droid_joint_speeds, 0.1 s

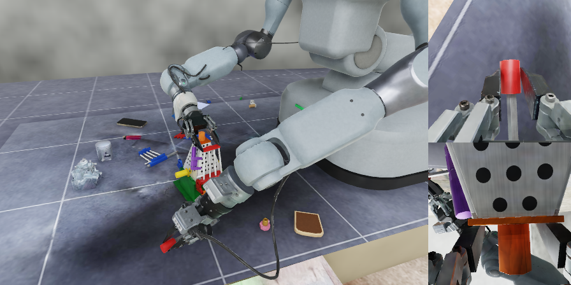R joints -37 86 13 51 164 -16 82, 435 87 194, -17 88 -43, -98 -20 -2, 56. L joints 43 -59 3 -56 -82 21 -10, 605 298 74, 64 -18 -75, 33 -82 47, 21. Camera 642 747 584, -28 -83 -48, -95 31 0

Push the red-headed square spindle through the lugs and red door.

[0.00, 0.00, 0.00, 0.00, 0.00, 0.00, 0.00, 0.86, -0.32, -0.20, 0.11, -0.05, 0.06, 0.29, -0.34, 1.00]
